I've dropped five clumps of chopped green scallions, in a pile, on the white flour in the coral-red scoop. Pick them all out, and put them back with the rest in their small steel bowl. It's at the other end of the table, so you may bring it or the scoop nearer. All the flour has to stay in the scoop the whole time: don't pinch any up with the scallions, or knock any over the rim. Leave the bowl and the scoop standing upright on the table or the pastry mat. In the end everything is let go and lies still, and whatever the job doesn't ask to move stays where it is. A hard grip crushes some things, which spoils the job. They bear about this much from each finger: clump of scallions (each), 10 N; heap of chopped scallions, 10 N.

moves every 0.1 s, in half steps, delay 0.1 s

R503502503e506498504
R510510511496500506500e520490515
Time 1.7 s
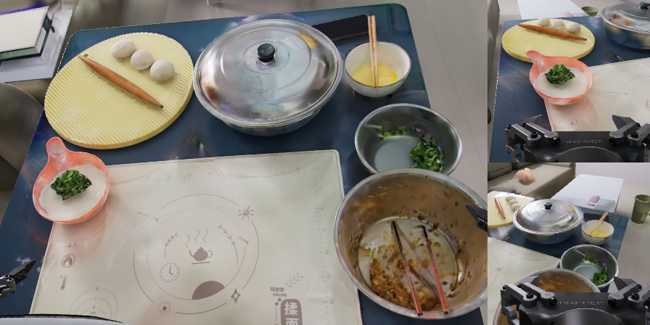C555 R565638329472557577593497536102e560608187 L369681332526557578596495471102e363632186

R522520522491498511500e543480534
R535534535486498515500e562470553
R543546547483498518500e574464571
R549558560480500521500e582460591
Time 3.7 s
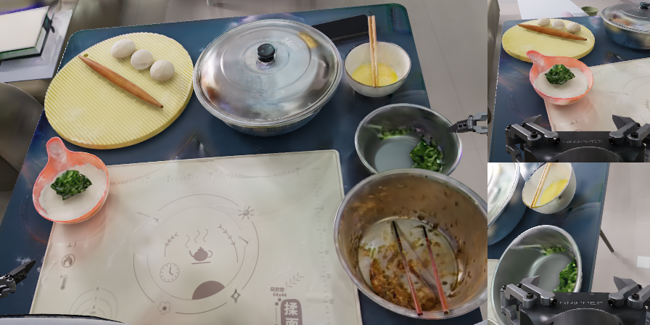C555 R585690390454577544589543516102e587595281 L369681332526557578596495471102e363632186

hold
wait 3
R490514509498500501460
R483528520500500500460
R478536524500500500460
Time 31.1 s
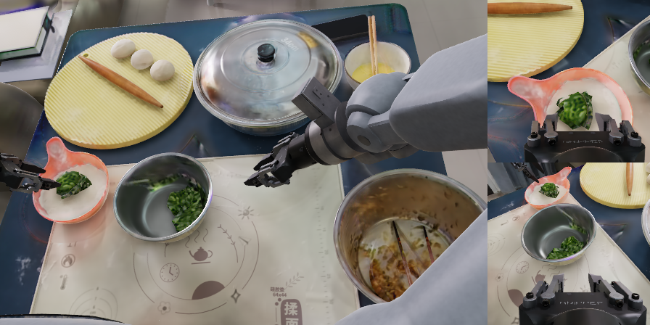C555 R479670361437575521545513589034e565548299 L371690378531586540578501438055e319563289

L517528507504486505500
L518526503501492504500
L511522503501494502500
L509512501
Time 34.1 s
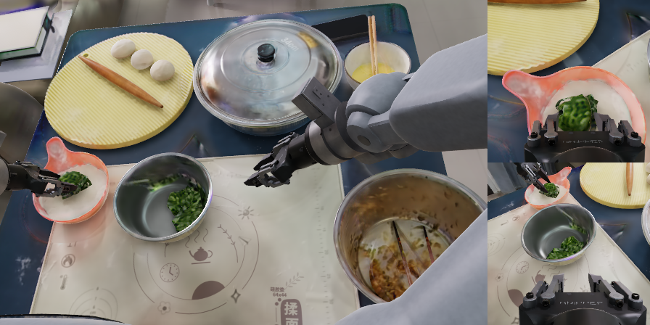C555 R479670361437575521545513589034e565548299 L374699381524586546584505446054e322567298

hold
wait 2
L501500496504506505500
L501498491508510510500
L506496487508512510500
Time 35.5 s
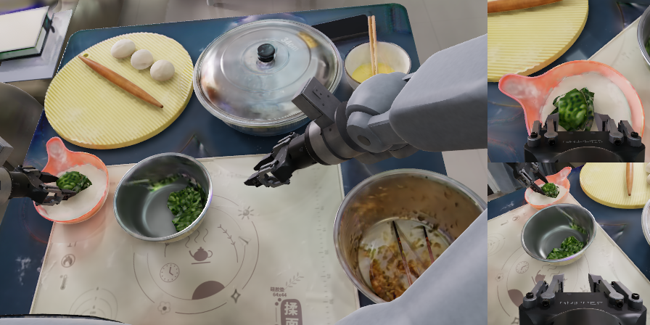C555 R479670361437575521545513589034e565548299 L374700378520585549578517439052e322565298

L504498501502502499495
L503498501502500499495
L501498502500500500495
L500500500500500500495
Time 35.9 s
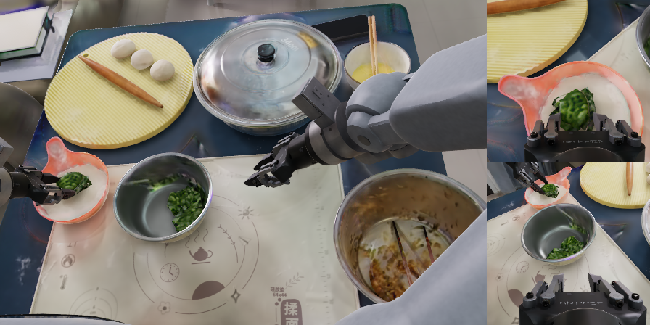C555 R479670361437575521545513589034e565548299 L374700378520585549577517439046e322565298

L500498500500500500495
L501498502500500500495
L500500500500500500495
L500502500500500500495
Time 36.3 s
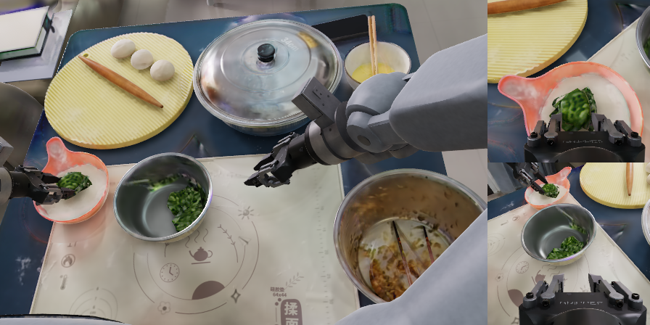C555 R479670361437575521545513589034e565548299 L374700379520585549577517439043e322565298

L500502500500500500495
L500500500500500500508
hold
hold
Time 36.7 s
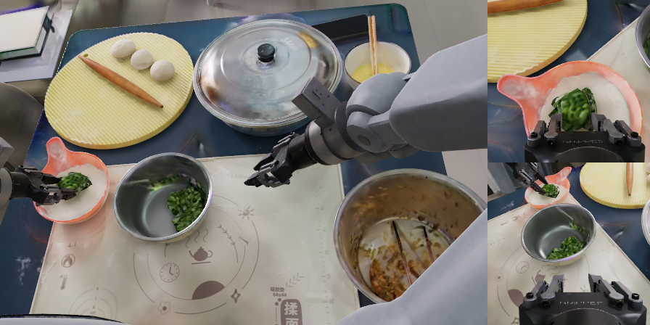C555 R479670361437575521545513589034e565548299 L374700378520585549577517439043e322565298

hold
L500484500
L498468501500496500500
L520456491495488497500
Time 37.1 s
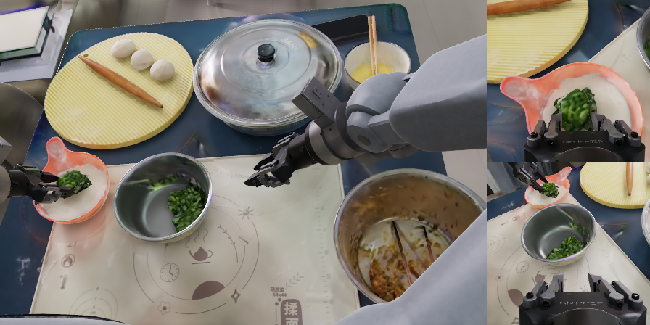C555 R479670361437575521545513589034e565548299 L374698379520585549578517440043e322565297

L541452482492480494500
L567448478494478494500
L573452474492478494500
L579454470492478494500
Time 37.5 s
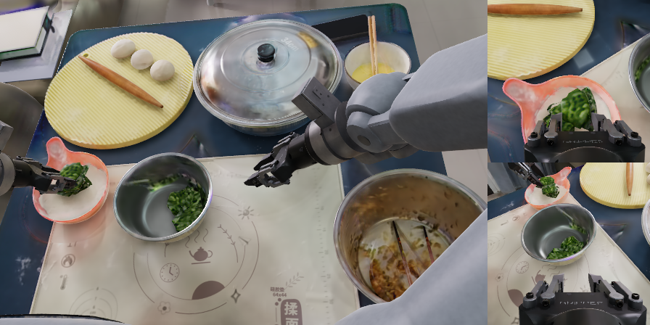C555 R479670361437575521545513589034e565548299 L382689376515587548587511452043e322561295

L575452473492478494500
L577454471492478494500
L575454473494478494500
L573456474492480494500
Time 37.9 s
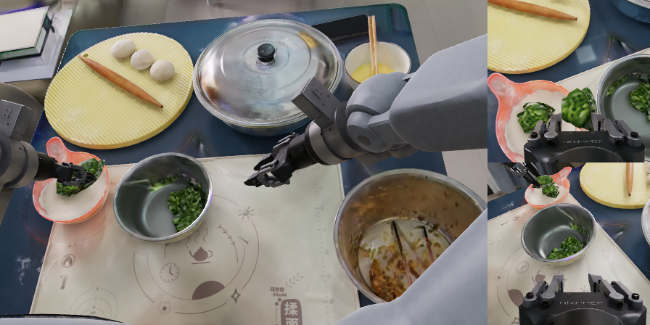C555 R479670361437575521545513589034e565548299 L396679371510589545595505469043e328556300

L570458475492480494500
L555466482495484497500
L541476484497488499500
L520488491497494499500
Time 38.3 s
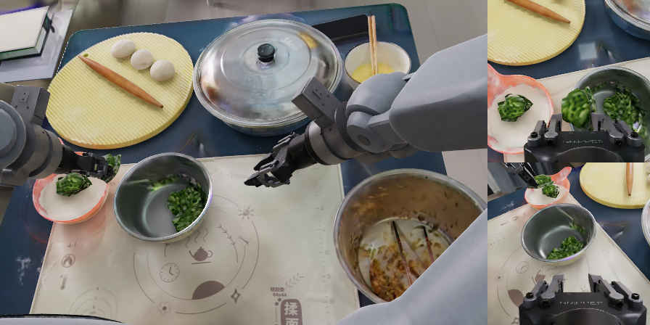C555 R479670361437575521545513589034e565548299 L407672367507591542598501481043e334551305

L507496496
hold
hold
hold
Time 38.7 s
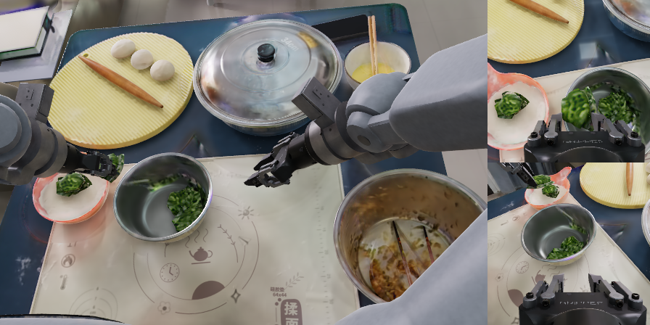C555 R479670361437575521545513589034e565548299 L410670365507591541599500483043e337550308

L506516504500504500500e506504513
L520552517503514501500e526516542
L538602521501528504500e553536577
L555640507497540505500e570558597
L568654488496546501500e575574595
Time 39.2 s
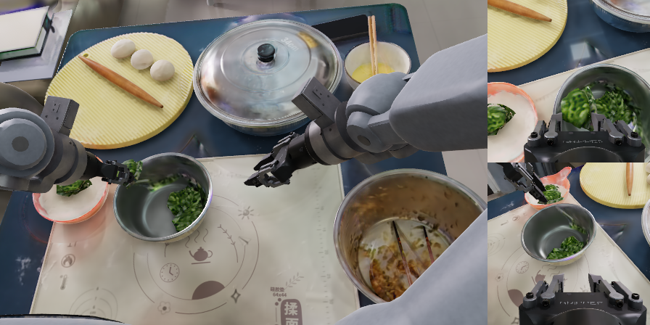C555 R479670361437575521545513589034e565548299 L416684369512591541595502468043e343555316

L566638470494542500500e567574577
L543594469494526500500e545554548
L519540487497510499500e520524521
L504508501
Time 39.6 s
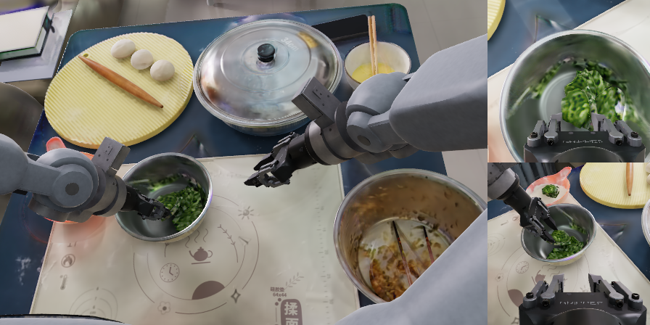C555 R479670361437575521545513589034e565548299 L427706364521592534584500446043e354566330

hold
hold
hold
L502500499500500500514
L500500500500500500514
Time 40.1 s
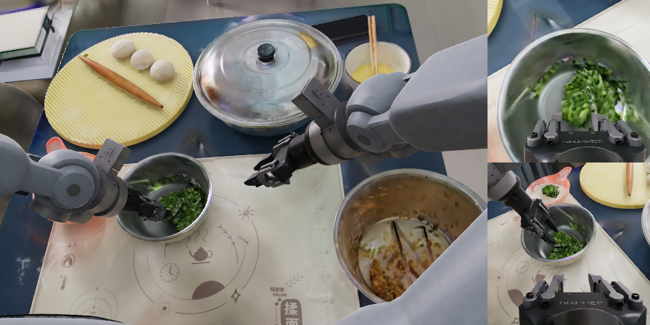C555 R479670361437575521545513589034e565548299 L427707364521592533584500446044e355567330

L500500500500500500511
hold
hold
hold
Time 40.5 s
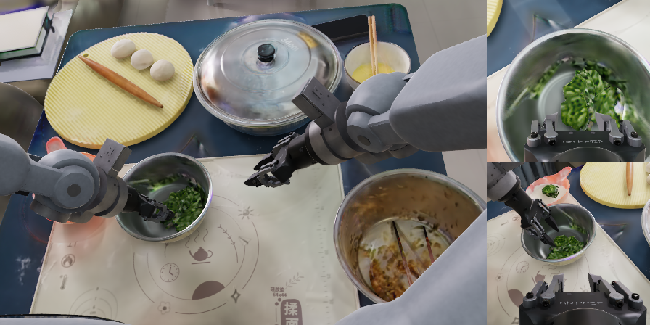C555 R479670361437575521545513589034e565548299 L428707364521592533584500446056e354566330

hold
L495480497500508500500
L492462494500514500500
L478438497499522503500
L467426494499530503500
L451428512501528502500
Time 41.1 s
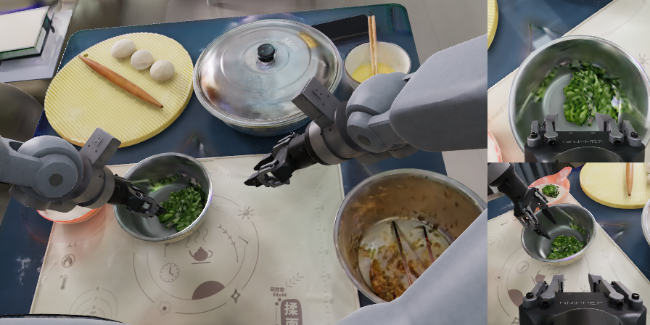C555 R479670361437575521545513589034e565548299 L425698364525592530576500435056e350560325

L442446515499526503500
L436460523499524503500
L436468529499522503500
L433480528499520503500e494472475
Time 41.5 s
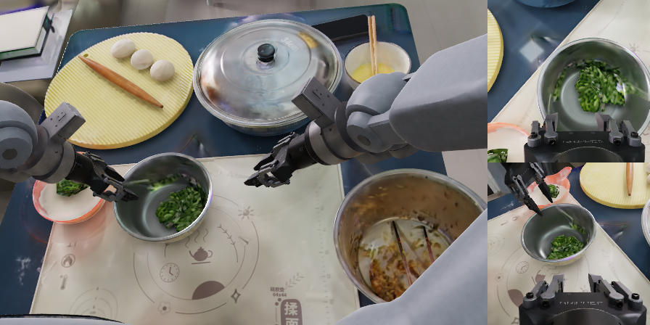C555 R479670361437575521545513589034e565548299 L414687367530592524562501421056e343551314

L432486531501520502500e503474482
L428496530501520502500
L429504527501520502500
L429512527499520503500
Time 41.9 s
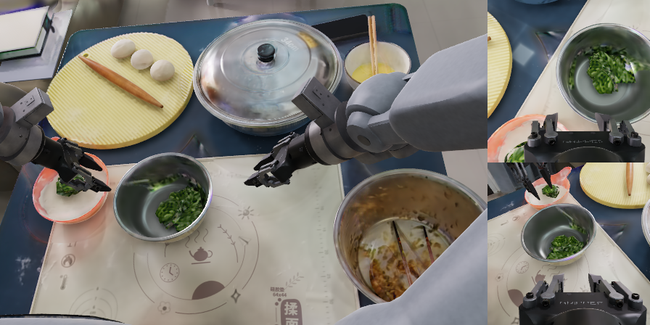C555 R479670361437575521545513589034e565548299 L401685372533593518548501412056e342548310

L431514527499520503500
L429518527501520502505
L434516524501518502505
L454512515501510502500
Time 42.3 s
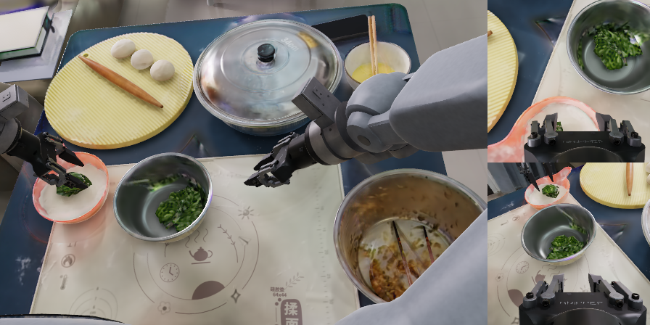C555 R479670361437575521545513589034e565548299 L390687376534593513534501406057e341549311

L463508514501508502500
L465510509498510501500
L462512512498508501500
L472508511500506500500
